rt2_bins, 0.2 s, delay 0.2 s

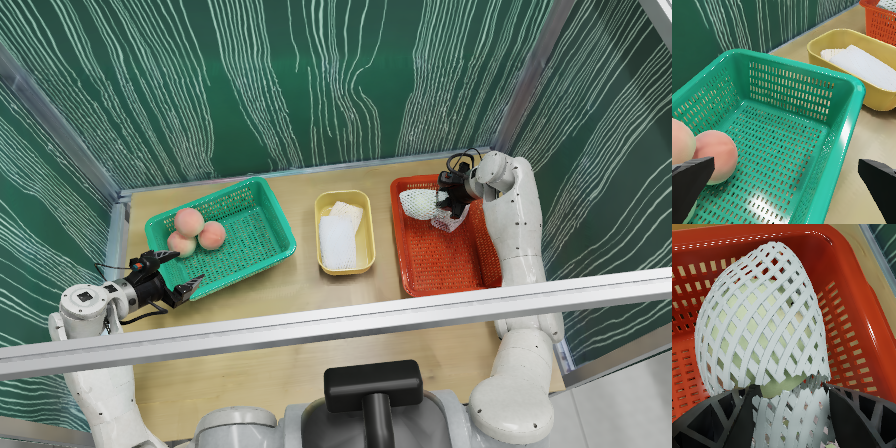R 589 -266 121, 31 37 -87, 93 -31 19, 33. L 411 366 219, 57 -58 -58, -72 -69 -1, 80. Camera -39 40 1231, 46 -2 -89, -9 -100 -2

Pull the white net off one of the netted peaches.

0 128 137 145 134 125 131 255 142 120 138 129 130 100 0
